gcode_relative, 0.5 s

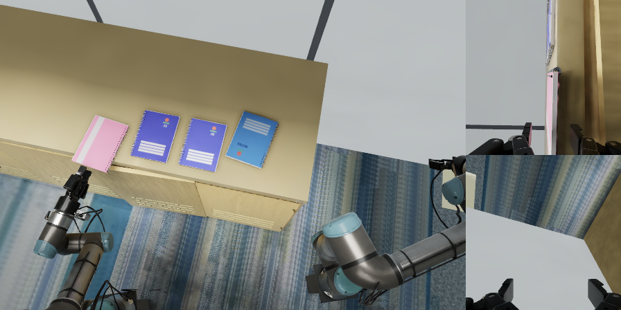R 370 -861 405, 48 0 -88, 3 100 2, 88. L 507 461 413, 89 -45 0, 0 1 -100, 49. Camera 6 -21 1753, 34 -5 -94, -14 -99 0

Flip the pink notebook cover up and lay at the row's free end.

T1 G91 G1 X0.0 Y0.0 Z0.0 A0.0 B0.0 C0.0 S87.6
T2 G91 G1 X20.7 Y-11.2 Z-2.1 A0.0 B0.0 C0.0 S30.7
